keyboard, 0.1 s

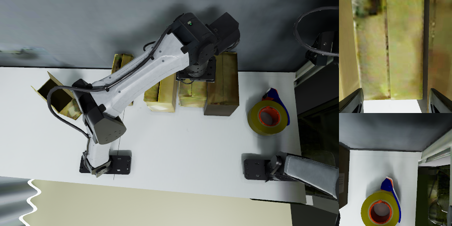R 359 404 261, 1 90 44, 100 0 -3, 98. L 38 523 281, 4 97 23, 99 -2 -11, 65. Camera 712, -8 95 28, 100 9 0

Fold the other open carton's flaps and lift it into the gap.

-
